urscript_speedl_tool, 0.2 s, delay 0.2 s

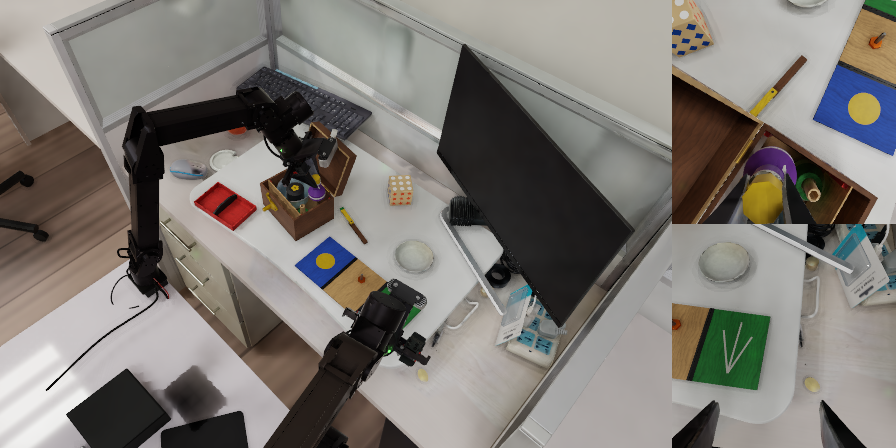R 120 911 447, 42 71 56, 80 0 -60, 62. L -48 927 838, 50 85 -17, -30 -1 -95, 22. Camera 1063, 0 79 61, 100 0 0

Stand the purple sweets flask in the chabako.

speedl(in_tool([0.000, 0.000, 0.000, 0.00, 0.00, 0.00]), a=5) # right
rq_move(70) # right
speedl(in_tool([-0.037, 0.000, 0.058, 0.00, 0.00, 0.00]), a=5) # left
rq_move(225) # left
